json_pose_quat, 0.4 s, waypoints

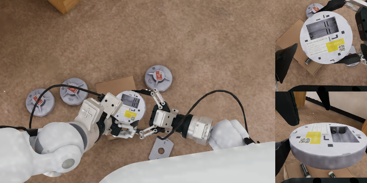R 364 27 213, 49 85 -16, 86 -44 26, 97. L 344 35 247, 35 -48 -81, -73 -68 8, 98. Camera 102 37 1192, 30 -5 -95, -16 -99 0
{"right": {"position": [0.364, 0.027, 0.213], "rotation": [0.245, -0.603, -0.468, -0.598], "gripper": 0.097}, "left": {"position": [0.344, 0.035, 0.247], "rotation": [0.159, 0.875, -0.369, 0.269], "gripper": 0.098}}

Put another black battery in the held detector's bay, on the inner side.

{"right": {"position": [0.355, 0.010, 0.218], "rotation": [0.269, -0.623, -0.441, -0.588], "gripper": 0.056}, "left": {"position": [0.358, 0.089, 0.231], "rotation": [0.167, 0.829, -0.473, 0.247], "gripper": 0.030}}
